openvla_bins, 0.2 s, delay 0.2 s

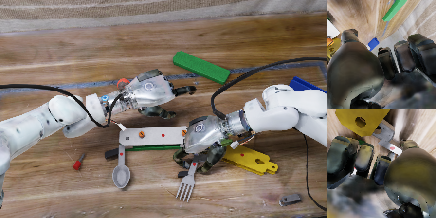R 77 155 950, -10 74 66, 92 32 -22, 20, tips -8 -144 243, -8 -171 243, 5 -144 145, 30 -140 147, 46 -147 132. L 42 -19 976, 50 11 86, 61 -75 -25, 64, tips -54 129 237, -52 204 234, -22 150 141, 1 149 140, 15 160 128. Camera 881, 0 -57 -82

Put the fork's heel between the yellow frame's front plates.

132 112 115 129 128 127 58 128 128 128 128 128 128 128 128 128 128 128 128 128 128 128 128 128 128 128 128 128 175 128 128 128 128 128 128 128 128 128 128 128 128 128 128 128
